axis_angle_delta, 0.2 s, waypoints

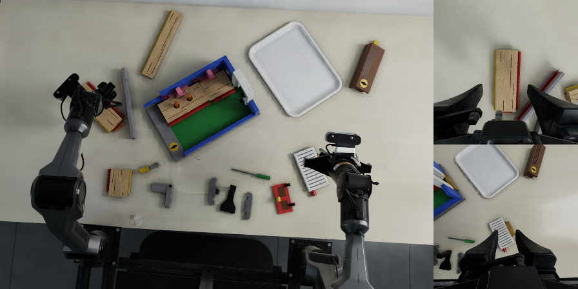R 281 -317 157, 40 0 -92, -2 -100 -1, 37. L 392 349 59, 18 20 -96, 77 -63 1, 92. Camera 127 -26 1315, 14 1 -99, 7 -100 0

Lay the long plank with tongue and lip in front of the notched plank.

right position: -0.1 0.0 0.1; rotation: -0.27 0.96 -0.02 0.2; gripper: 3.9
left position: 0.0 0.2 -2.4; rotation: -0.02 0.87 -0.49 0.8; gripper: 9.3
